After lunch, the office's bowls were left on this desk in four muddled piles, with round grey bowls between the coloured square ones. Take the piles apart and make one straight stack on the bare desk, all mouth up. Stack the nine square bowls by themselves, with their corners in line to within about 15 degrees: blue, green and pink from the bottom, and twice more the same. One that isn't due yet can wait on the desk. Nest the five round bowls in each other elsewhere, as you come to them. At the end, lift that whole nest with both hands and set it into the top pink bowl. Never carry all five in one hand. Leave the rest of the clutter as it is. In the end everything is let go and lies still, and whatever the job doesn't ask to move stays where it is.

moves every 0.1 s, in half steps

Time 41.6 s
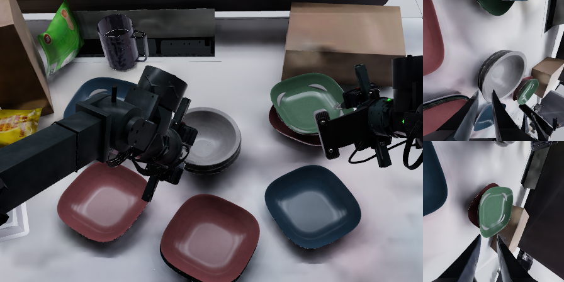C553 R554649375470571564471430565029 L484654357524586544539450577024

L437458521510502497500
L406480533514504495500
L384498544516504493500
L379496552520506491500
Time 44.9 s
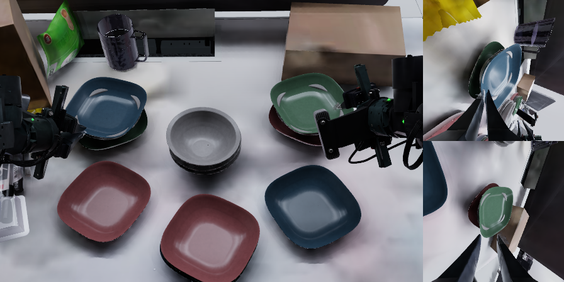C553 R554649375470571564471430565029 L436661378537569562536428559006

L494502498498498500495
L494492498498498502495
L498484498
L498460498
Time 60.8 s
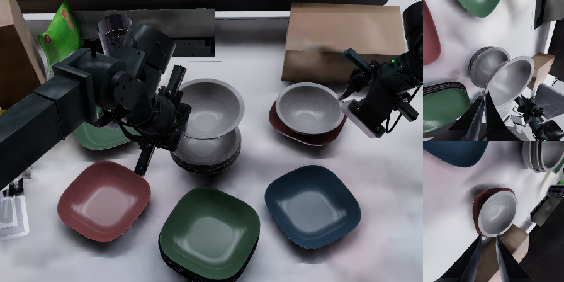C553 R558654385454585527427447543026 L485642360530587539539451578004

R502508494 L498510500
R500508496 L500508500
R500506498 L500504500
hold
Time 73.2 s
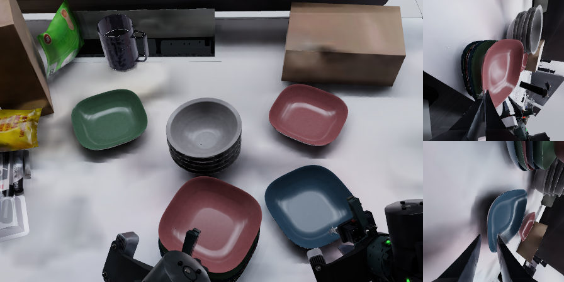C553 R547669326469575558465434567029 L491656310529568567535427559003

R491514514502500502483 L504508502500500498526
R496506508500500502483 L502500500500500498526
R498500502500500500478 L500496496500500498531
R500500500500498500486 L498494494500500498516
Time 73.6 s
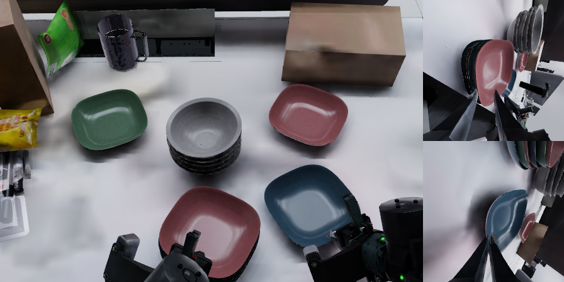C553 R546670328468574559466433566004 L491657310530567568534426558034

R500500498 L495494490500500500509
R500504494 L493496488
R498494494 L493482488
R500484494 L493468488
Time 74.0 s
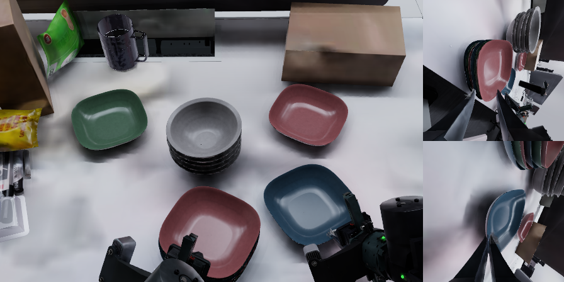C553 R546669328468574559466433566004 L490654308530567568534426558039

R500464494 L495458490
R498444500 L495458490
R498448502 L494478494
R498466500 L496492496
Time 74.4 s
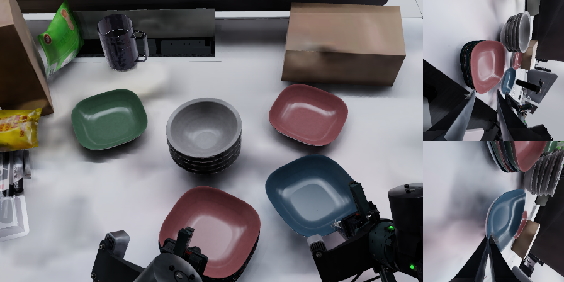C553 R546661328468574559465433566004 L489647307530567568534426558039

R498486496
R498492500
R498494502
R498492504
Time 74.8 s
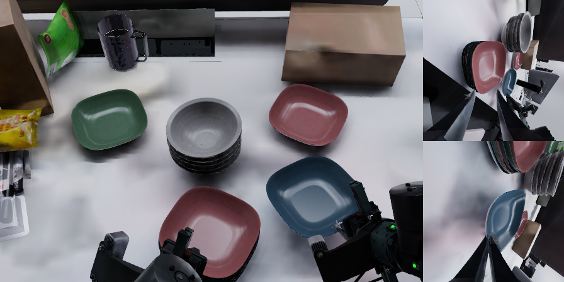C553 R546660327468575558465434567004 L489648306530567568534426558039

R498492504
R498492504
R498494504
R498496502
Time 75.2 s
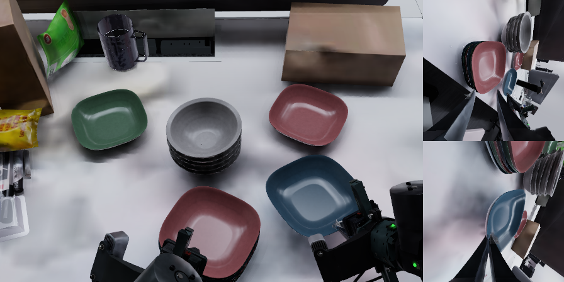C553 R546659327468575558465434566004 L489648306529568568534426559039

hold
hold
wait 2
R500494502 L493502512498496500500
R500486502 L487500523498494500500
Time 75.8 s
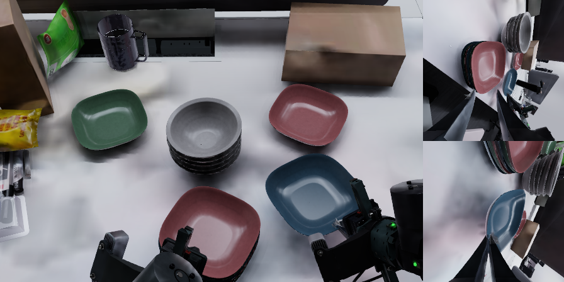C553 R546658327468574558465433566004 L489647307529568568533426559039

R496470500502498500497 L465502554496486498500
R492460494 L450504578496480500500
R477452489500490500497 L437504601496474500500
R467452486500484502497 L434502611496474498500
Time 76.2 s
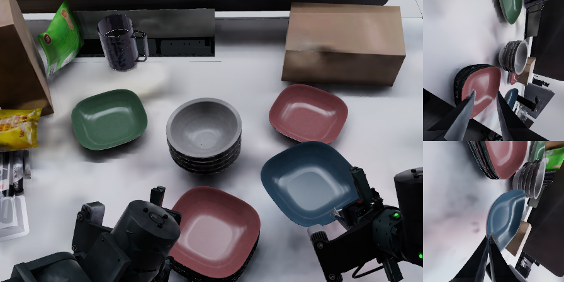C553 R543650327465572559464431563004 L478648323519569569523428566039

R445464479500474502497 L430502617496472498496
R429476474502466502497 L430502617496472498500
R413492470502460504497 L430506617494472498495
R407500471504456504497 L428512617494472498500
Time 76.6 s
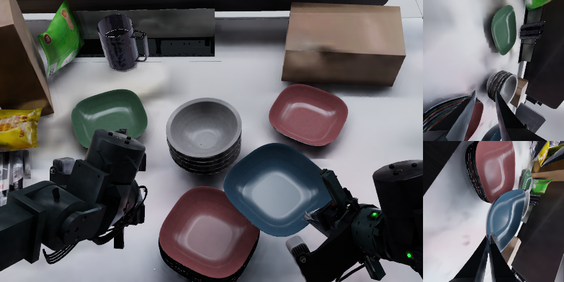C553 R529645323451571551452429552004 L464648346505571570507430571036

R407500475506458504497 L428526613494474500500
R411496480508460506497 L428538609494474500500
R427494482508466506497 L437544597494476500500
R439496485506472504497 L444544587494478498500
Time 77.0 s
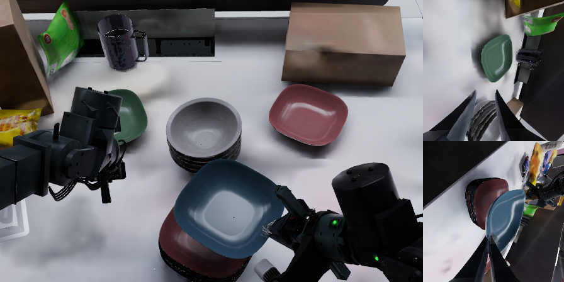C553 R514646319438568540444426538004 L450655366493574567494432573035

R458496490506480502497 L461534560496484498495
R472498495504486502497 L476526537498490498495
R486498497502494502497 L491512516
R492498500 L496506508
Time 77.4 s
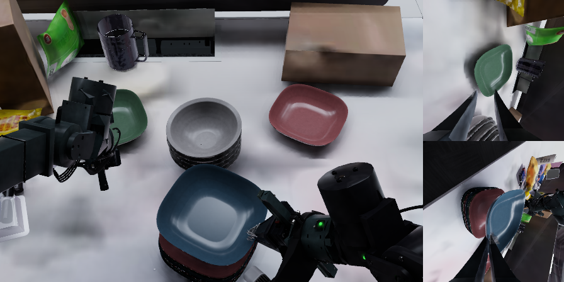C553 R510645317434566536442425532004 L446659372490575566489433574031

L498502504
hold
hold
R496512504 L498520498
R494524506 L498536492
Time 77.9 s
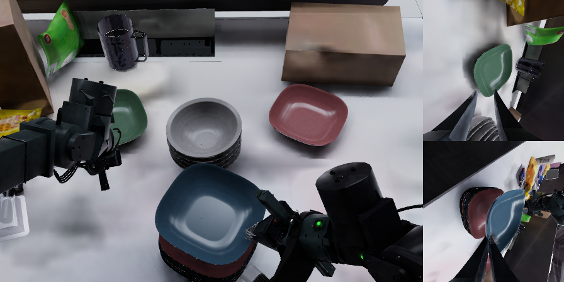C553 R509645318434566536442425532004 L447659373490574566489433573031

R492542508500498498497 L496552496
R490554507 L496554506
R494546506 L495542516
R498534502 L497532520
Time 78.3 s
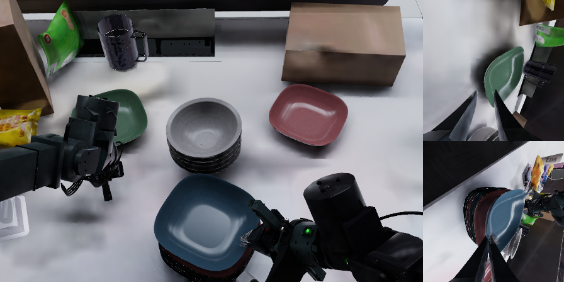C553 R508655319434567535441426532004 L446669373489575566488434574031

R500514502502500500525 L499518516502500500481
R502506498502500500525 L500506510502502500481
R506500496500500500530 L500498504502502500476
R510500495500500500515 L500498502500502500485
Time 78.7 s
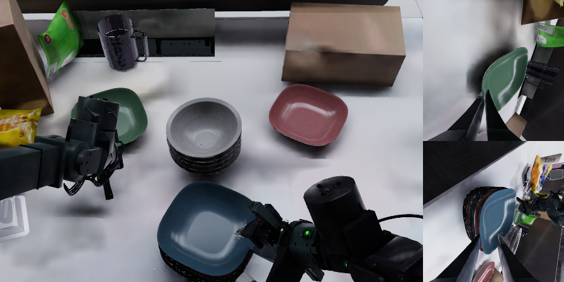C553 R507655319433565536442424530036 L445670375489574567488432573004

R512498491498500498507 L500500500500500502495
R517500489 L500506492
R517488489 L498496494
R517476489 L496488494
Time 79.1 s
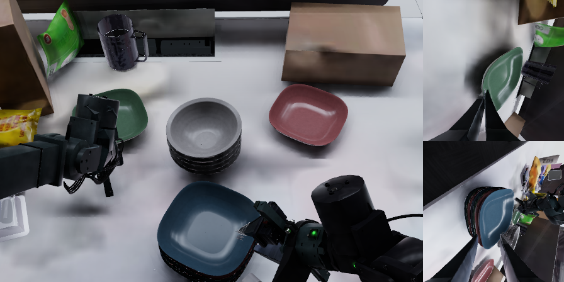C553 R509652318433565536442424530040 L445669376489573567488432572003

R514466491 L496466494
R514464491 L498444496
R510484491 L500446498498500500498
R508500492 L502452504
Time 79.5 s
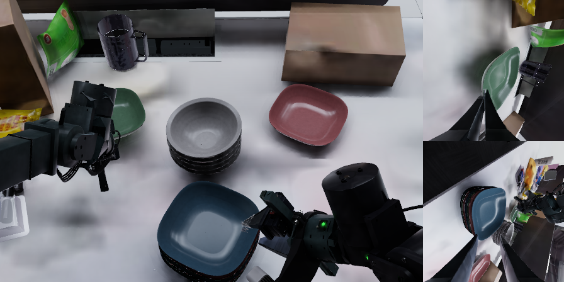C553 R510645318433565536442424530040 L445663374489576564489435575003

R506510494 L502470506
R506508496 L500480506
R504506496 L502482508506500498498
R504506496 L502482508506500498498
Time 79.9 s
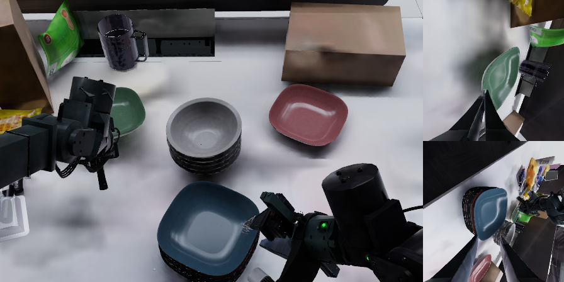C553 R511646317434566536442425531040 L445662374489577563489436576003

R504506496 L502482508506500498498
R502504498 L502482508506500498498
L502484508506500498498
L502490506
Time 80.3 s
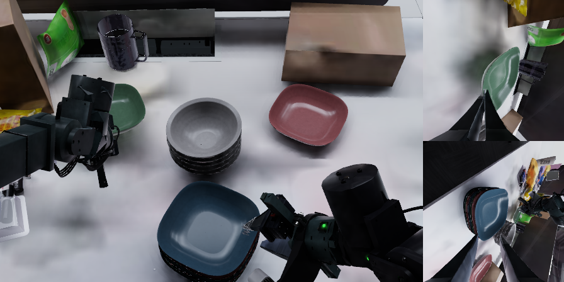C553 R511646317434566535441425531040 L445660375490575565488434574003

L502494504
hold
hold
hold
R509502512 L504488494502502500498
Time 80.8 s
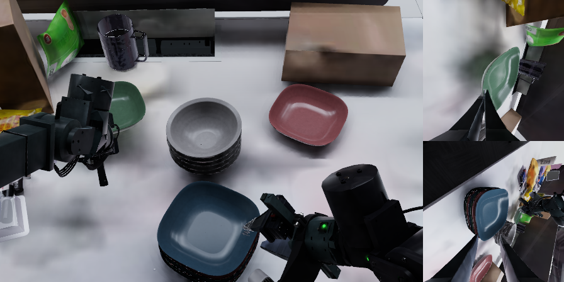C553 R511646317434566535441425531040 L445659375490575566488434574003

R517504523 L509478486502506500498
R537508552500500498500 L520450467502514500498
R550510577500498498500 L533432448502520500498
R569514598498498496500 L548418426504530500498
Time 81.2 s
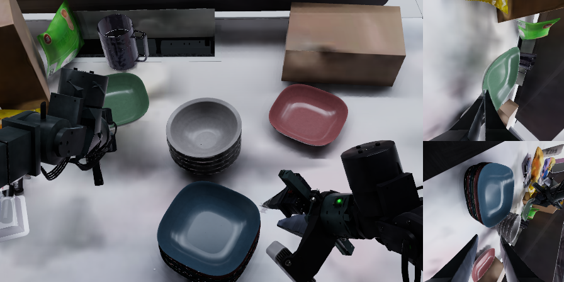C553 R520649329436568536441427533040 L449648369496572569494431572003

R573516604 L554416413504536500498
R577518608498496496495 L563434397504542500498
R577520608498496496495 L568450389506544500498
R577520606496496496500 L574482382506548500498
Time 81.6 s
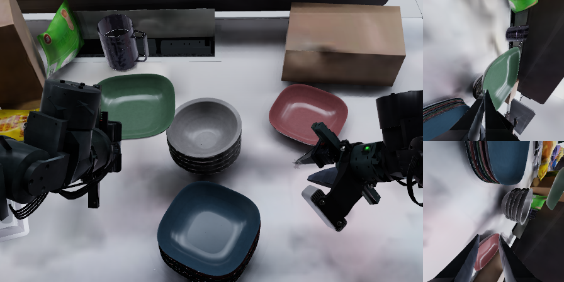C553 R533652348438570536439429535035 L459635353513568572509427568003

R577520606 L576502380506550500498
R577520604496496498500 L578522382508550500498
R577520604496498496500 L578530386510550499498
R571518594496498496495 L569538399510544499498
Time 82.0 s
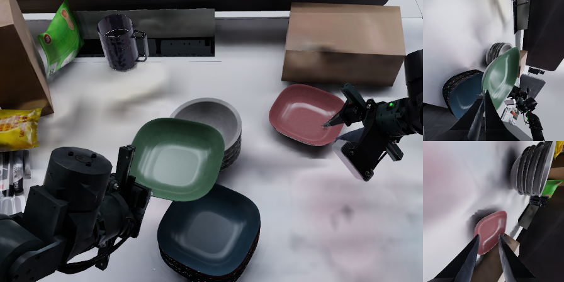C553 R551656373441573535437432536034 L475638327538565566531424557003

R562518585494496498495 L560542413508540498498
R541512556494496500500 L543532442506528498498
R524508531 L530522463506518498498
R508502508 L517508485504508498498
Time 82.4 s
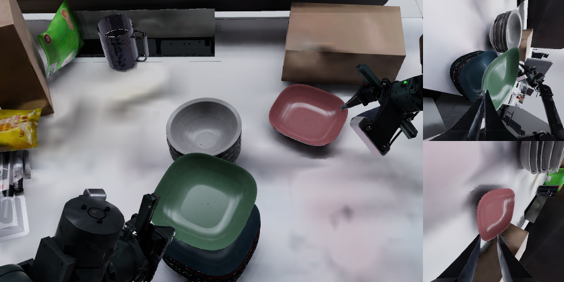C553 R560659384443575534435434537031 L482643316548562562539422548003

L508504496
R496498498
R496498500
R496498498 L502504500
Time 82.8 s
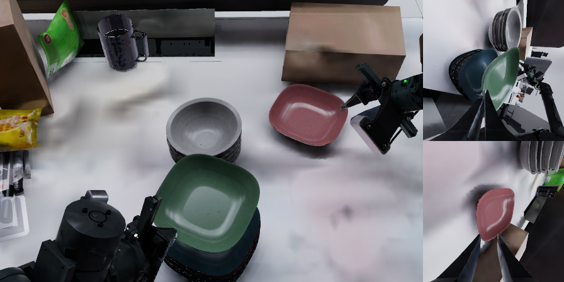C553 R560659384442574533435433537031 L482643316549561562539421547003

L502504500
L502504500
L500504500
hold
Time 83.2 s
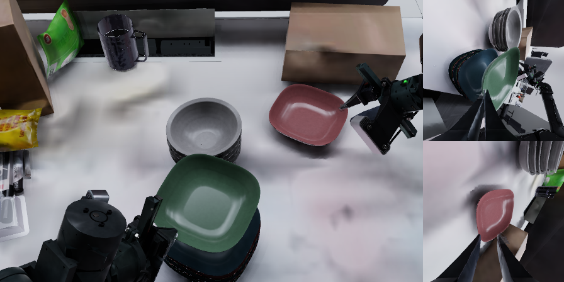C553 R559659384441574532436433537031 L483643316549562562540421547003

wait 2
R504516496 L502512496
R508532492500500498500 L504524494
R504544498 L506540492498498502498
R500544506 L506546494
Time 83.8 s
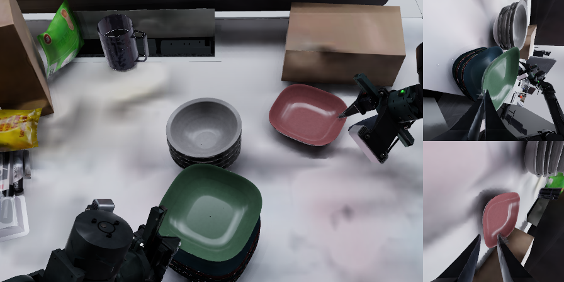C553 R559663382441575531436433538031 L483648315549563561541422547003

R491538514 L504538496
R487532515 L500528500
R489518513502502496481 L500510504500496498526
R494510508502502496481 L498500502500496498526
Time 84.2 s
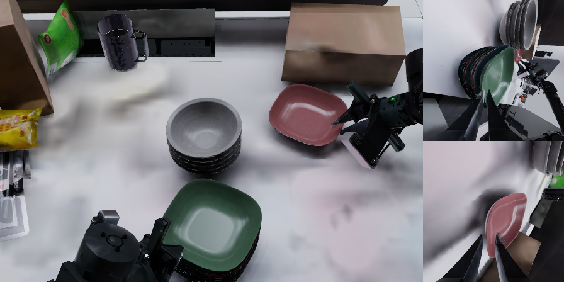C553 R557669384441574532435433537023 L484654314549563560541422548008

R502504506502504496478 L494494498500498500532
R504502504500504498487 L492494494500498500517
R504498504 L489496489498498502509
R504498502 L485500485
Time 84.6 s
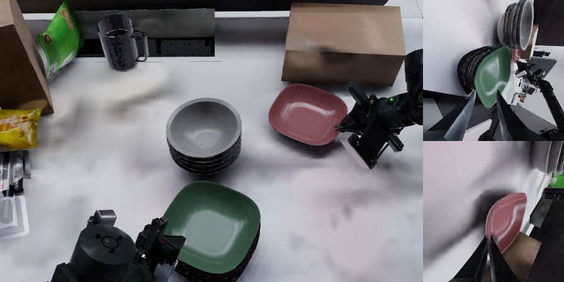C553 R557670384441574532436433537005 L484652313549562561540421547039

R504490502 L485486487
R504480502 L487474487
R506458502 L489462489
R504438502 L489460489
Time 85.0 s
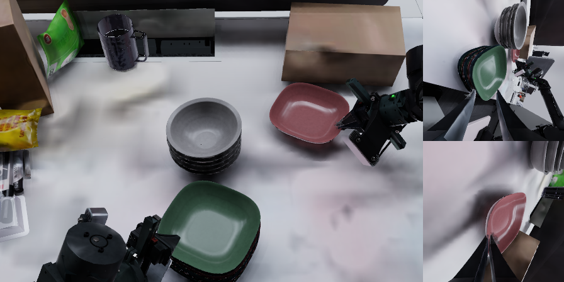C553 R558668384442575532435434538005 L482647311549562561540421547039

R502438504 L490480494
R502454502502500502496 L492496496
R500478498 L494504498
R498488498 L496502498
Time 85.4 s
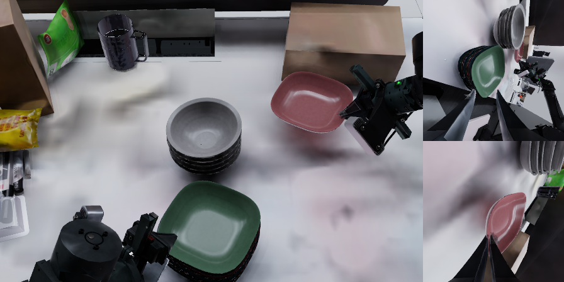C553 R558660385442575532435434538005 L481644310549563561540422548039

R498488502
R498488502
R498488502
R498490502
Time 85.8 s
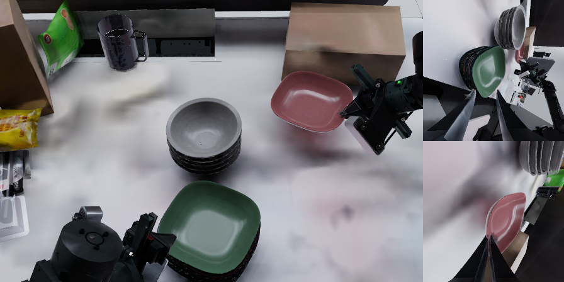C553 R557660385442575532436433537005 L481645310548563561540423549039

R498492502
R500496502
hold
hold
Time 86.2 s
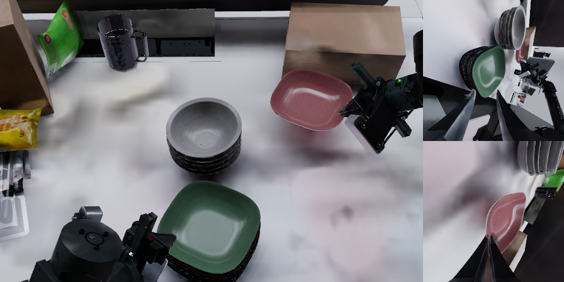C553 R557659385441574533436433537005 L481645310548563561540423549039

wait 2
R494494494 L498500510506508502500
R491488486 L495500520512514505500
R480474469 L492500544527534511508
R466464458 L491502560539550516508
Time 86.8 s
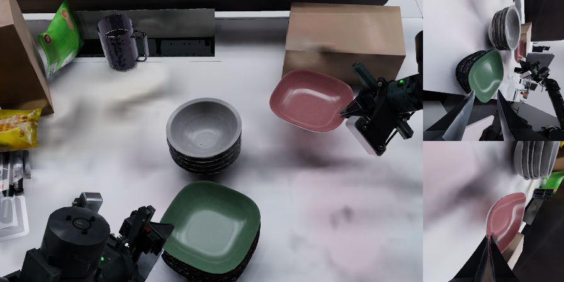C553 R555655381441574532436433537005 L479645316552560561548420537043

R449452441502500502496 L488500578553566523513
R443450429 L490494584561576525509
R440456421502502502496 L490490588567580525513
R438462419 L492486588571582524509
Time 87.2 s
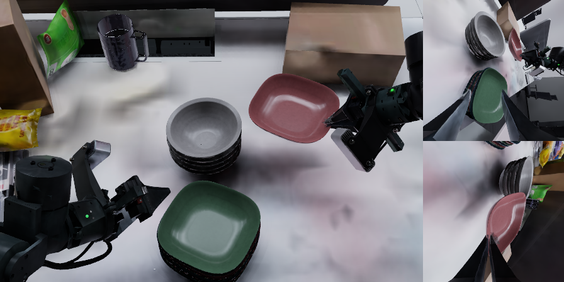C553 R543645366438572532437430535005 L475645333568550554565425487058

R436476417502502502496 L490490586571582522513
R436486415 L488492583571582522509
R434498415502502500496 L486496577569578521512
R434502417502504500496 L487500569567576519509
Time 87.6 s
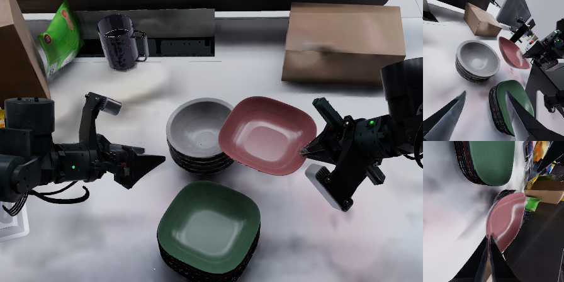C553 R532641350437571532438429534005 L472644349582542539558447437070

R434504417504504502496 L487504561561572517511
R434504417504504502496 L485504555555568515508
R434504419504504502496 L486520545549562512510
R436504421504506502496 L488538539546558510507
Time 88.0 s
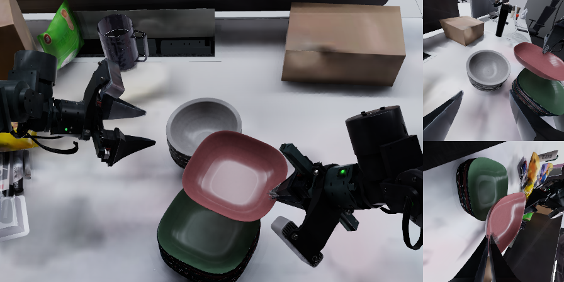C553 R516641329434569531439427531004 L468647366589543518526485405083

R445504433502506502496 L493568524532544506506
R453504446502506502496 L496584510522532501500
R470504468504506500496 L498566500512518497500
R481504483504508500496 L500542498508510494500
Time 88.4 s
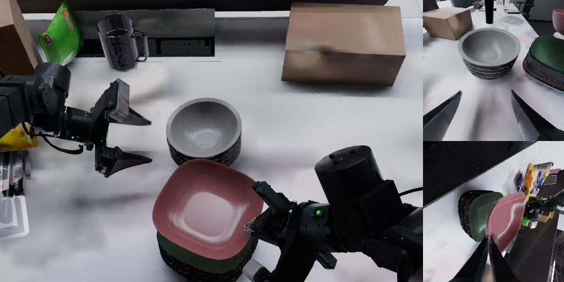C553 R508641317433567531440426531004 L467662369588546508510498400087

R494504500502508498496 L502510498504506492500
R500504508502506498496 L504500496500504492500
R501504510 L502494494498502492500
R501504510 L502492494498502492500
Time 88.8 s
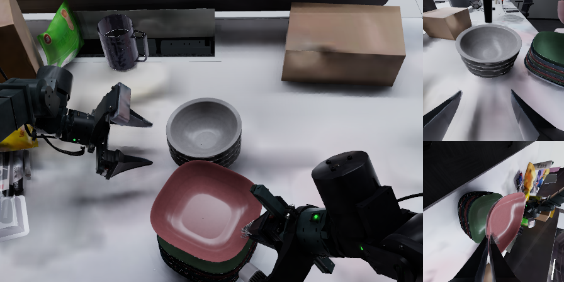C553 R507641316433567532441426531004 L467663369589546507508500400087

R501504510 L502492494498502492500
R501504510 L502492494498502492500
R502502508 L502494496
R500500506
